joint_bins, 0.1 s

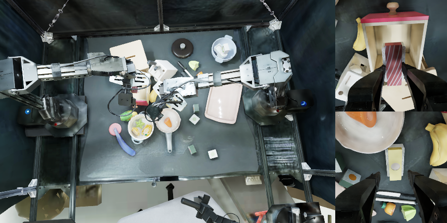R joints -3 23 -2 -4 71 -44, 27 -31 80, 6 -5 -100, 72 70 1, 40. L joints 11 1 17 5 71 108, 93 122 144, 8 -2 -100, 15 99 0, 24. Camera -235 -3 981, 23 -1 -97, -6 -100 -1

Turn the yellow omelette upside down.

128 128 128 128 128 128 169 128 128 128 128 128 128 0
